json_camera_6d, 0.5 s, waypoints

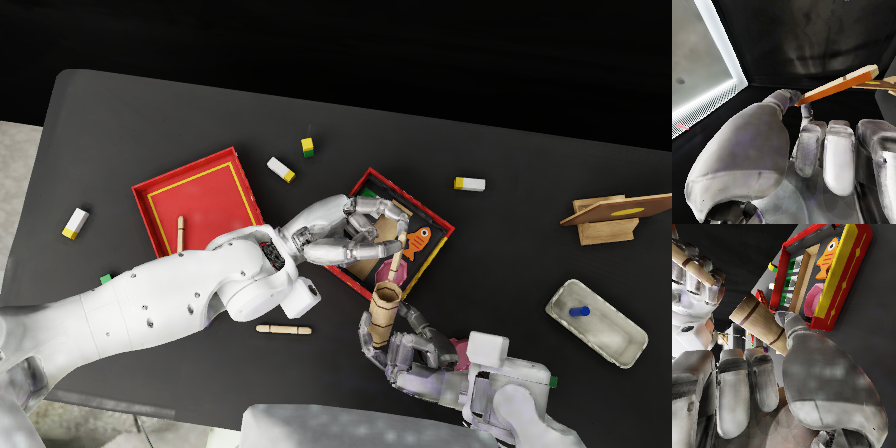R 73 129 870, -39 -84 37, 90 -27 35, 37, tips -51 -72 197, -49 -119 198, -26 -77 96, -8 -80 90, 10 -87 79. L 83 19 757, 92 25 -29, 38 -62 68, 9, tips -42 87 189, -42 103 189, -25 79 99, -6 81 93, 14 87 84. Camera 1030, 0 -19 -98
{"right": {"position": [0.073, 0.129, 0.870], "rotation": [0.193, -0.468, -0.863, 0.898, -0.270, 0.347], "gripper": 0.037, "thumb": [-0.051, -0.072, 0.197], "index": [-0.049, -0.119, 0.198], "middle": [-0.026, -0.077, 0.096], "ring": [-0.008, -0.080, 0.090], "little": [0.010, -0.087, 0.079]}, "left": {"position": [0.083, 0.019, 0.757], "rotation": [0.010, 0.739, 0.673, 0.384, -0.624, 0.680], "gripper": 0.009, "thumb": [-0.042, 0.087, 0.189], "index": [-0.042, 0.103, 0.189], "middle": [-0.025, 0.079, 0.099], "ring": [-0.006, 0.081, 0.093], "little": [0.014, 0.087, 0.084]}}

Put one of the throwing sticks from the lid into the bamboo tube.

{"right": {"position": [0.073, 0.129, 0.870], "rotation": [0.193, -0.468, -0.863, 0.898, -0.271, 0.347], "gripper": 0.000, "thumb": [-0.051, -0.072, 0.197], "index": [-0.049, -0.119, 0.198], "middle": [-0.026, -0.077, 0.096], "ring": [-0.008, -0.080, 0.090], "little": [0.010, -0.087, 0.079]}, "left": {"position": [0.080, 0.041, 0.780], "rotation": [0.009, 0.733, 0.680, 0.374, -0.633, 0.678], "gripper": 0.000, "thumb": [-0.042, 0.087, 0.189], "index": [-0.042, 0.103, 0.190], "middle": [-0.025, 0.079, 0.099], "ring": [-0.006, 0.081, 0.093], "little": [0.014, 0.087, 0.084]}}
